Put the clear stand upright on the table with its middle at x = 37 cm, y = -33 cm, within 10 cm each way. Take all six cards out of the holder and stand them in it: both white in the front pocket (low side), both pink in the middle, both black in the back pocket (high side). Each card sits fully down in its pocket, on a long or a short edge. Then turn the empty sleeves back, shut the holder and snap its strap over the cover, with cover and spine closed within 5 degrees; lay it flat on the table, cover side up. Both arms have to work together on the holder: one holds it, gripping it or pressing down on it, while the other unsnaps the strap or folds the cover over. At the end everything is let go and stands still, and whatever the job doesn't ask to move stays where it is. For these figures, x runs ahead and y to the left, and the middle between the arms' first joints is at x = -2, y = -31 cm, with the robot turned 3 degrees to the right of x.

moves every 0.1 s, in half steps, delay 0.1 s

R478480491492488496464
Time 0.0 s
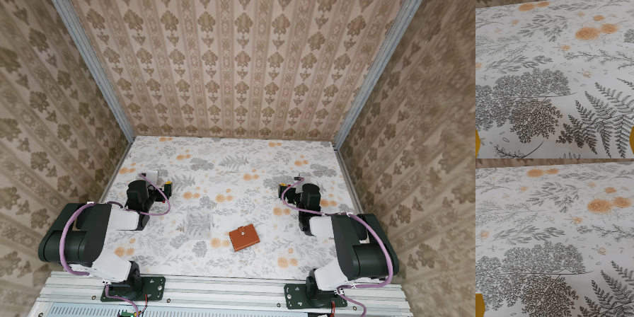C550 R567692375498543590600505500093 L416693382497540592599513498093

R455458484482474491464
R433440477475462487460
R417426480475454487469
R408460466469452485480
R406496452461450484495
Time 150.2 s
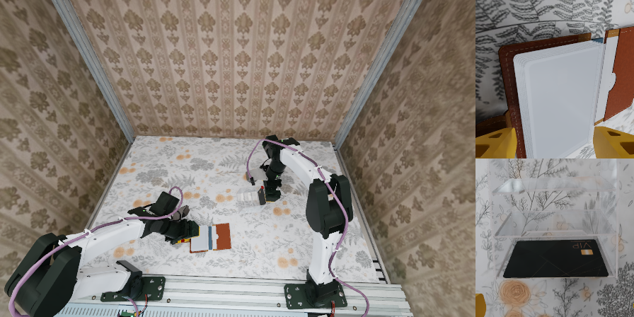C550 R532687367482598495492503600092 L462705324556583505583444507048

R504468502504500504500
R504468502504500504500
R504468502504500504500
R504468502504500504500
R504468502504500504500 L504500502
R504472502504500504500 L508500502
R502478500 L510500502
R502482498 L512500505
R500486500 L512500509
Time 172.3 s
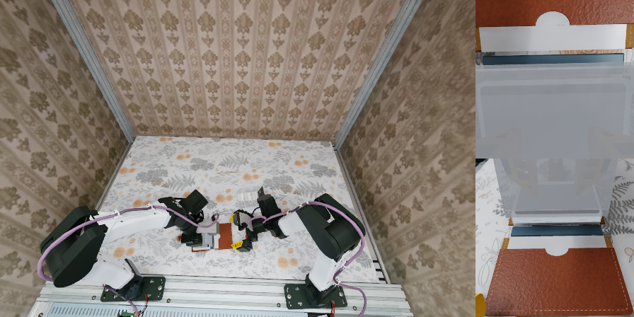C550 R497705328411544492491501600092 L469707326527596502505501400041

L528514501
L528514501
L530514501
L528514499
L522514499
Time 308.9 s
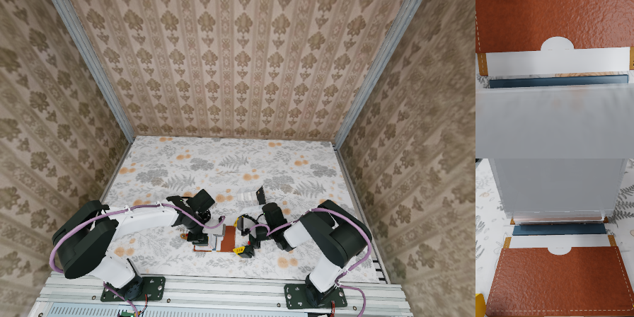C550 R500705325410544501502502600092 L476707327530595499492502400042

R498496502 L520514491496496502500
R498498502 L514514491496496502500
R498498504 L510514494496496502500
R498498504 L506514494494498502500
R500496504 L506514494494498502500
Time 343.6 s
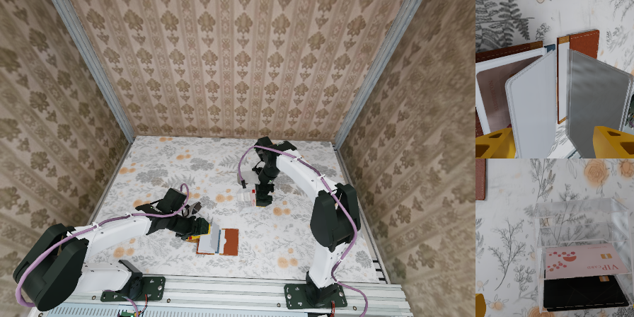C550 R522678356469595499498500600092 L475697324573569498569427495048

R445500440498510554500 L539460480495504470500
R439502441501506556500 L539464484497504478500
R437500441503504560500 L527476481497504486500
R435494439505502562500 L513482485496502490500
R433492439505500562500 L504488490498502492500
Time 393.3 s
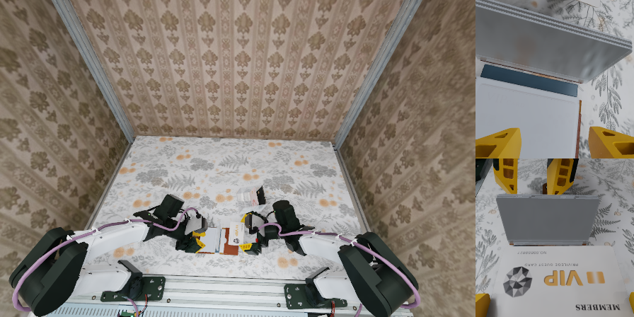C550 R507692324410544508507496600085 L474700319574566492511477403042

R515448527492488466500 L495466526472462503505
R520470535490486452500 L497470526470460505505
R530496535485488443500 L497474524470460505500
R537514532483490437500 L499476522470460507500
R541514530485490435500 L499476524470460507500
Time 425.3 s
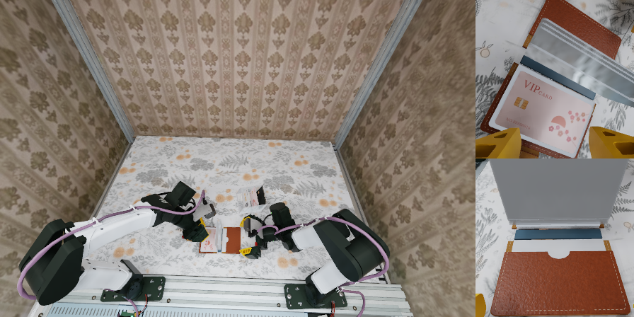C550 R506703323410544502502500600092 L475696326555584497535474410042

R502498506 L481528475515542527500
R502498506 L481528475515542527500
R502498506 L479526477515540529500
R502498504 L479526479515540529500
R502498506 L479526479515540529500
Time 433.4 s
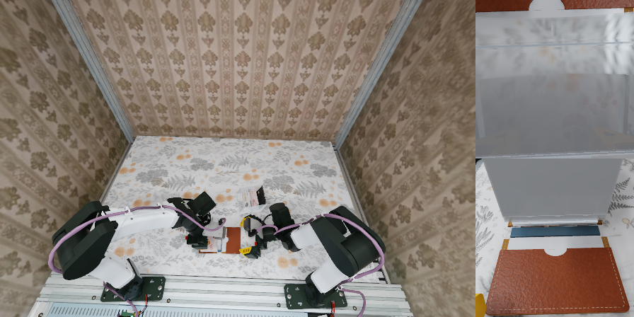C550 R506704324410544502503500600092 L475708324528596497494499400042

R492508498 L498518504
R494510498 L500518502
R494510498 L500518502
R494510498 L500518502
R494510498 L498518504
R494508498 L498518504
R494510498 L500518502
R494508498 L500516502
R494508498 L500516502
R494510498 L500518502
R494510498 L500518502
R494510498 L500518502
R494508498 L500518502
R494508498 L508516502
R494506498 L516516501
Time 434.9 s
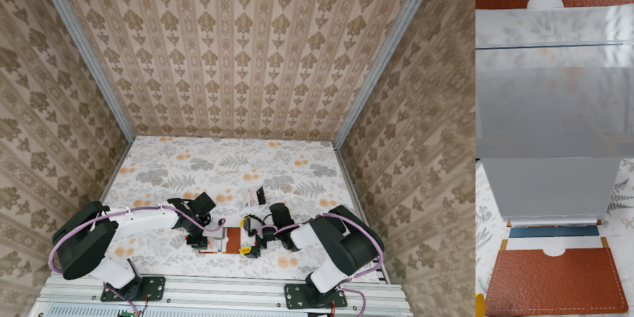C550 R506704324410544502503501600092 L475708324528596498494499400042

R494504498 L524516503
R494506498 L532516503
R494506498 L538516502
R494506496 L542516502502496496500
R494506496 L532514503500494496500
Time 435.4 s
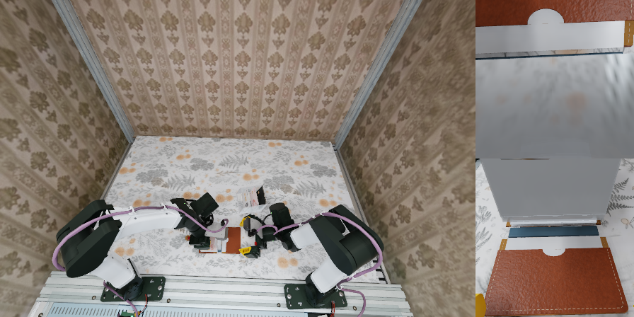C550 R506704324410543502503500600092 L478709324528596498493500400042

R494506496 L526514501498494498500
R494506498 L526514501
R496506496 L530512501
R496506496 L524514499
R496506496 L518514499
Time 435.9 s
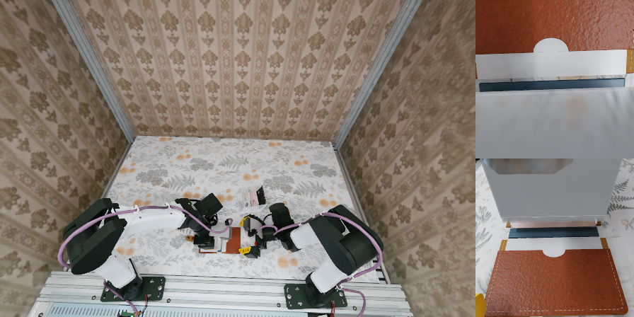C550 R506704324410543502503500600092 L481709324529596498494500400042

R496506496 L512514499
R496506496 L510514500
R496506498 L510514500
R498504500 L512512499
L512512499
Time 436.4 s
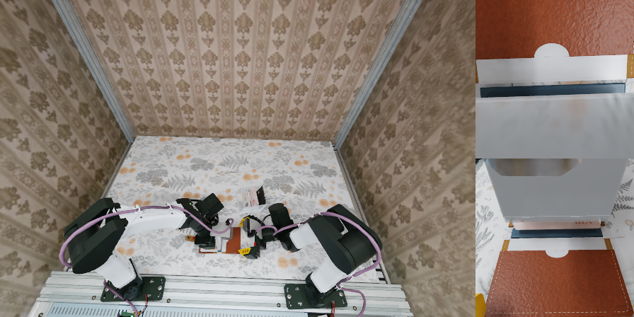C550 R506705323410543501502500600092 L482709324529596499494500400042

L512512499
L510514500
L510514500
L510512500
L510514500
L510514500
L516512499
L522512499
L522512499
L518512497
L510512498497496486500
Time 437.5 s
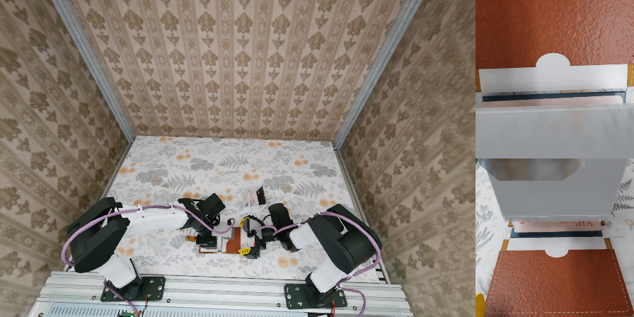C550 R506705324410544502502500600092 L483709324529596499494500400042

L510510498497496472500
L508508498496498458500
L510506496496500450500
R488502501 L508506494496502450500
R476502501 L508506494496502450500
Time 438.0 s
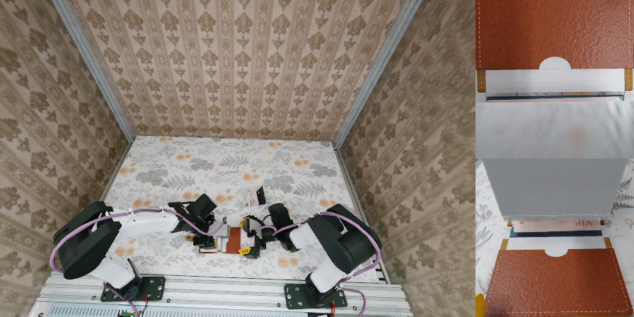C550 R505705324410544502502500600092 L483708324547588499496501400042

R468502501 L506504494496504450500
R466498508 L504504494498504450500
R470496511 L502504492498504454500
R472496511 L500502492498504462500
R478496509 L498502492497502468500
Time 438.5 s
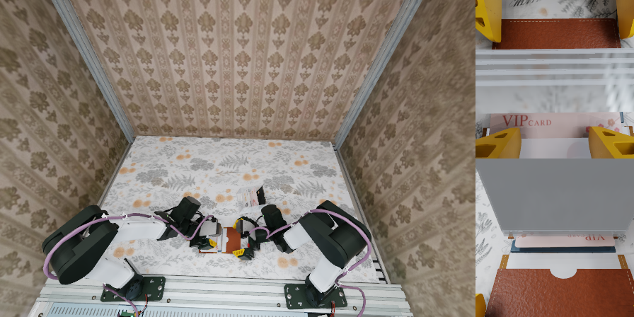C550 R499706323410544500500500600092 L484708325574567498496502400042

R486496509 L498504490495502480500
R488496509 L498504490495502488500
R486498509 L498504492496502496500
R482498507 L498506492
R482498507 L498506492494500498500
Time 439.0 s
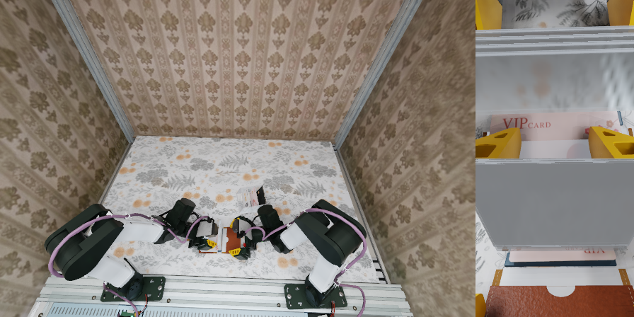C550 R496706323410544500501500600092 L484707324579561498495503400042

R488496507 L498506492
R494498506 L496506492
R498498506 L496506492
R500498506 L496506492
R500498504 L496506492
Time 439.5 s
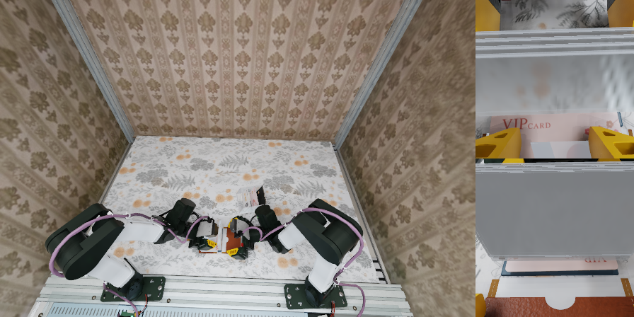C550 R495706323410544501501500600092 L485707324580560498495503400042

R500498504 L496506492
R500498504 L496506492
R500498504 L496506492
R500498504 L496506492
R500498504 L496506492
L496506492
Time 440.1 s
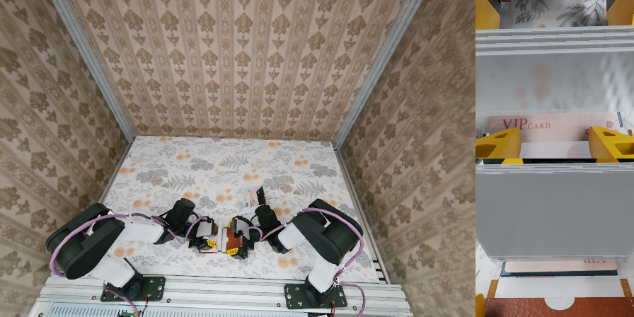C550 R495706324410544501501500600092 L485707324580559498495502400042

L496506492
L496506494
L496504494
L496504494
L496504496
L496504496
L498504496
L498504496
L498504496
L496504496
L496504496
L496504496
L498502498
L498502498
L498502498
R522494499 L500494498
R542488498 L500486498
R542488496 L500484498
R547486482498494500500 L500484498
R545494468496490498500 L500482502
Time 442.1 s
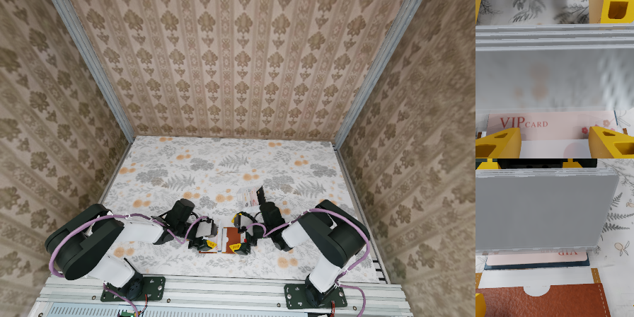C550 R498703328410543506506498600092 L484707324580560497495501400042

R548500464494490498500 L502480504
R542500464494490498500 L502480506
R530504463492488498500 L504480506
R520506463492488498500 L504478508
R514506463492490498500 L504476508
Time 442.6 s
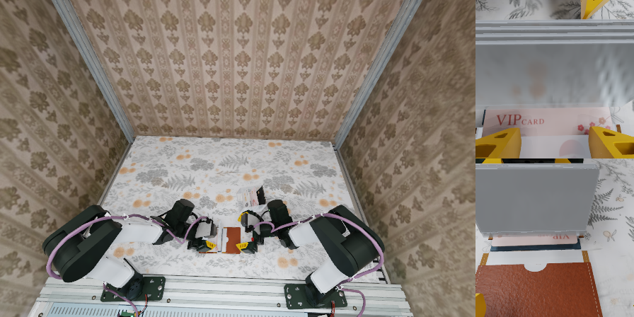C550 R504702328410544506505497600092 L484707323580560496495499400042

R511504467494492500500 L502478510505500512500
R509500472496492502500 L500478510505500524500
R509500474496494502500 L497480514508500538500
R509500474496494502500 L493482514512500544500
R509500474496494502500 L489484517514500547500
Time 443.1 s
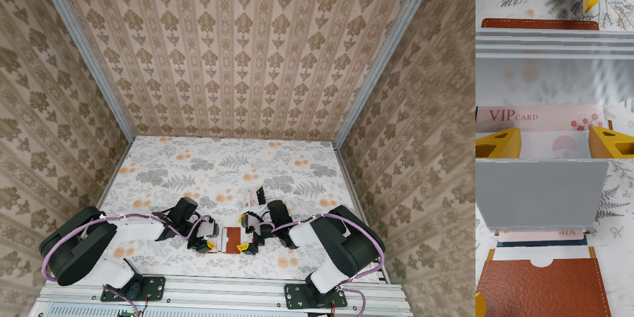C550 R504703327410544504504498600092 L483707322569572492495494400042

R509500474496494502500 L485486517516500549500
R509500474496494502500 L483484521516500551500
R507500478496494500500 L483486521516500551500
R505500488 L485486525516500549500
R504502492 L487486525516500549500
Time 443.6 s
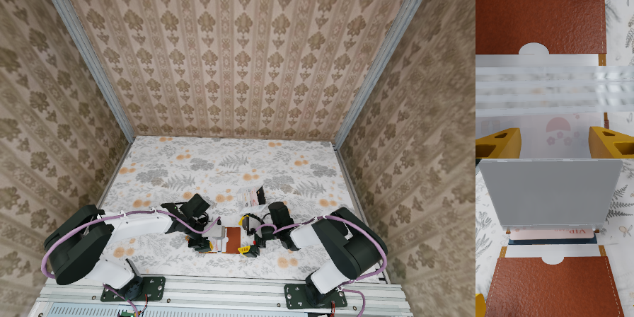C550 R505702324410544502502499600092 L480708321546588493495494400042

R504504494 L491484524516500533500
R502502496 L497482524513498519500
R502502496 L499480524512498507500
L505480524512498503500
L509480524512498501500
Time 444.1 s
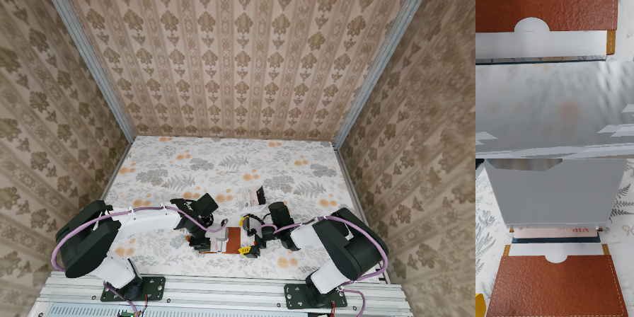C550 R505702324410544501501500600092 L478708321530595494494495400042

L511478524512498499500
L513478523512498499500
L513478523512498499500
L513478523512498499500
L513478523512500499500
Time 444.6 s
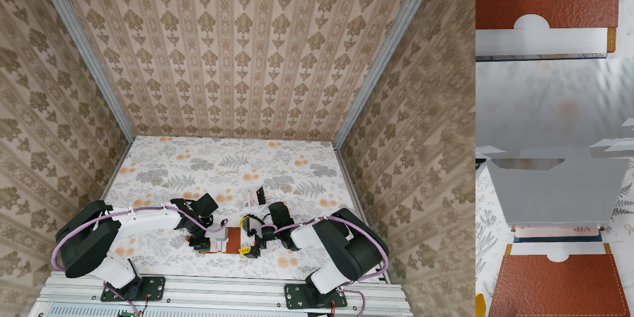C550 R506703323410544501501501600092 L477708321529595494495495400042

L513478523512500497500
L515478523512500497500
L515478523512500497500
L515478523512500497500
L515478523512500497500
L515478523512500497500
L515478523512500497500
L515480521512500497500
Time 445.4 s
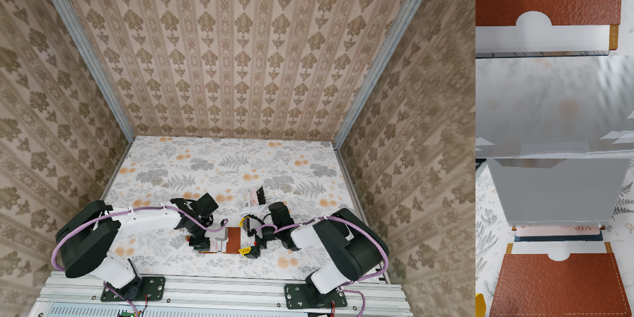C550 R506703323410544501501501600092 L477708322528596495495496400042

L515484517510500496500
L508490510506500498500
L506492508
L508492506
L508492506
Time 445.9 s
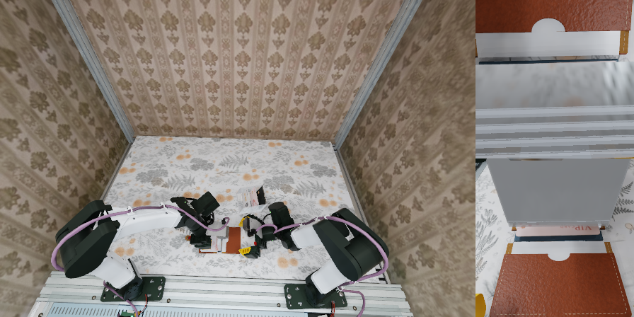C550 R506703323410544501501501600092 L478707324528596498495499400042

L508492506
L508492506
L508492506
L508492506
L508492506
L508492504
L506494504
L504496504
L504496504
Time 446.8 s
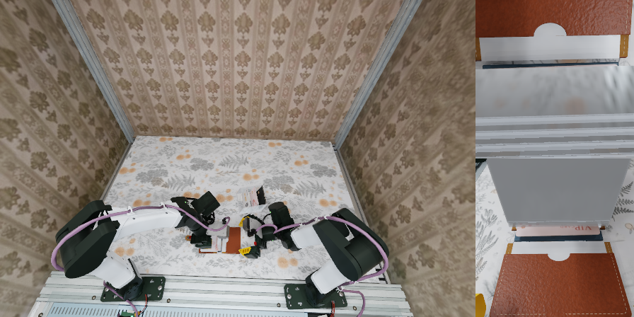C550 R506703323410544501501501600092 L478706324528596498495500400042

L504496504
R498508502 L504502504
R496516502 L504506504
R496518502 L504508504
R496518500 L502514502
R498514498 L500520502
R498512496 L500522502
R498512496 L500526500
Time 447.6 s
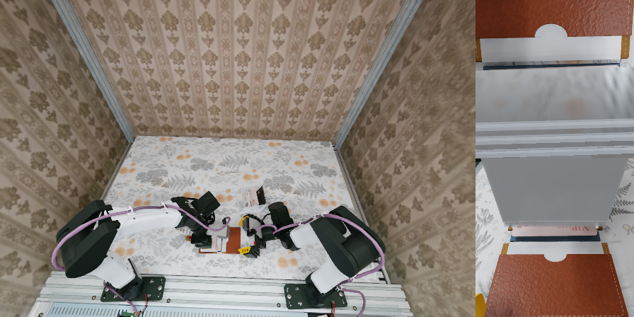C550 R505703324410544501501499600092 L479707324529596498495500400042

R500514494 L498530498
R500514494 L496530498
R500516494 L496524498
R500514494 L496518498
R500514494 L496516498
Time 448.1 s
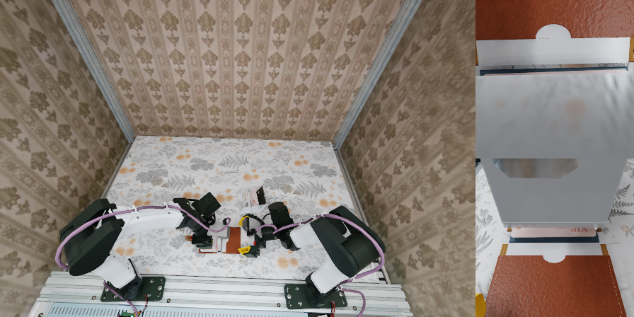C550 R505703324410543502501499600092 L479708324529596498495500400042

R500516494 L496516496
R500516494 L494518496
R500516494 L494518496
R500516494 L494518496
R500516494 L494516496
R500512494 L494516496
R500508496 L494516496
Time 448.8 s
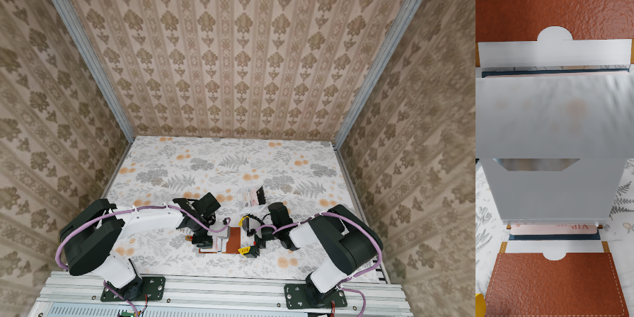C550 R505704324410544501501500600092 L479709325529596499495500400042

R502504496 L494516496
R502504496 L494516496
R502504496 L494516496
R500504498 L494516496
R500504498 L494516496
R500504498 L494516496
R500504498 L494516496
R500504498 L494516496
R502504498 L494516496
R500504498 L494514496
L502514496
L508514496
L512514495
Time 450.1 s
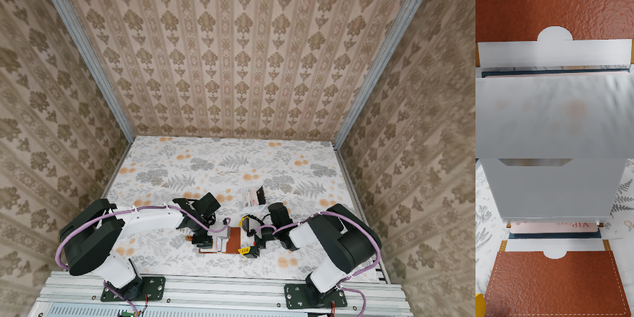C550 R505705324410544501501500600092 L479709325529596499495500400042

L518514495
L524514495
L528514495
L522514495
L514514495
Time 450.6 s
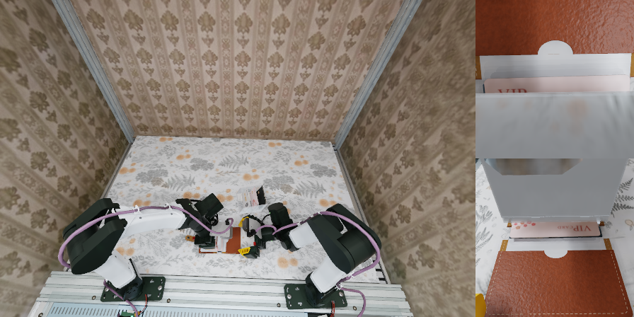C550 R505705324410544501501500600092 L482709324529596500496501400042

L510514498
L510514498
L510514496
L510514496
L508514496
L508514496
L508514498
L508514496
L508514496
L508514496
L508514496
L508514496
L512514495
L514512497
L514512495
L512512495
